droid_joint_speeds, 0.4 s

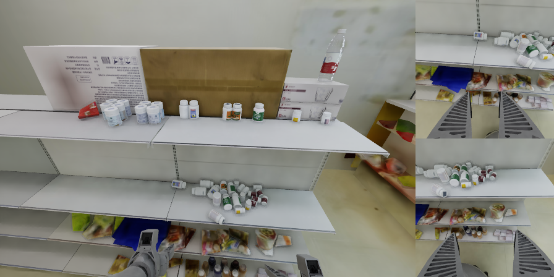R joints -100 0 6 -135 2 -44 5, 351 -258 130, 67 1 -74, -1 -100 -2, 119. L joints 90 -2 5 -140 1 58 3, 405 194 167, 67 -2 -74, -1 -100 2, 61. Base. Camera 59 24 855, 86 0 -50, 0 -100 0

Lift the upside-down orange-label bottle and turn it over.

[0.00, 0.00, 0.00, 0.00, 0.00, 0.00, 0.00, 0.01, 0.00, 0.00, 0.00, 0.00, 0.00, 0.00, 0.00, 0.49, 0.048, -0.006, 0.010]
